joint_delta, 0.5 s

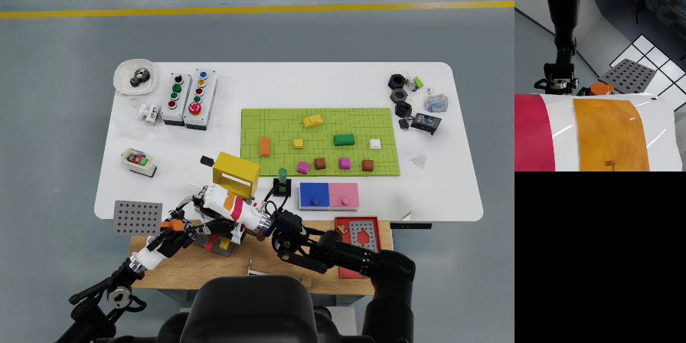R joints 48 -7 19 87 -79 -25 21, 298 155 313, -55 83 9, 62 33 71, 49, tips -72 104 182, -80 180 201, -69 120 145, -87 120 134, -108 124 127. L joints 10 41 -58 -103 10 -37 -19, 288 176 309, 2 -30 95, 79 -59 -20, 23, tips -1 142 170, 5 190 183, 17 144 132, 32 153 122, 53 161 116. Camera 19 -29 1207, 41 2 -91, 2 -100 -2

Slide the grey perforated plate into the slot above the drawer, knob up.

R502515493505489489479499t500501500i500499500 L500500500500500500500484t500500500i500500500r500500500
